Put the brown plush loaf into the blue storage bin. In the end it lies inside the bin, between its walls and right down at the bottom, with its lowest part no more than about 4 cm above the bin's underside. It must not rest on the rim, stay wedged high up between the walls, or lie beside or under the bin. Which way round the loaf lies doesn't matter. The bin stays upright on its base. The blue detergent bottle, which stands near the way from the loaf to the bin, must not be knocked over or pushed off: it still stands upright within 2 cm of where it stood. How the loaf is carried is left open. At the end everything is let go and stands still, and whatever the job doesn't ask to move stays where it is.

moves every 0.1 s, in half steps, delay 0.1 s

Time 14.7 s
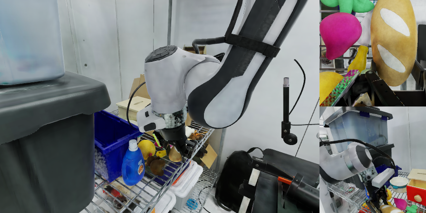C521 R515590358518595527583500444054e568439302

R502468500
R500434500496508504490
R496400500494514508490
R476376499483532519490
R458366496475544529490
R446372495468552537490
R438382499466556538490
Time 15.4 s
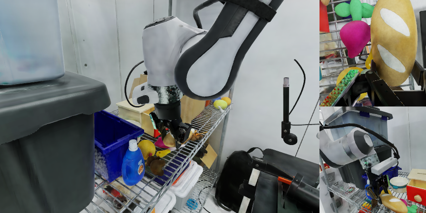C521 R509575360512597519571505430054e574433301

R432394499466558540490
R426402499466558542490
R422404500466560542490
R422404500466560542490
R422402502466562542490
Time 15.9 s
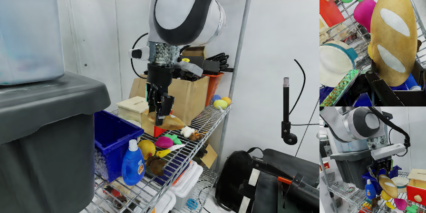C521 R495557361489599501537505407054e582428302

R420398502466564542490
R426404503468560541490
R432408505472554539490
R444422505478546533490
R454434508483540529490
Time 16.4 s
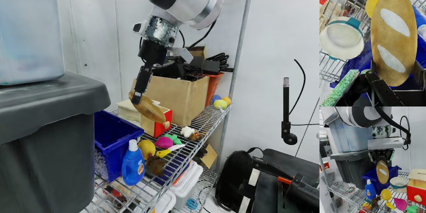C521 R480541362464593491501491400054e586427303

R466448506487530521490
R476458505491524518490
R486468505495516514490
R494476504498510510490
R500480504500506508490
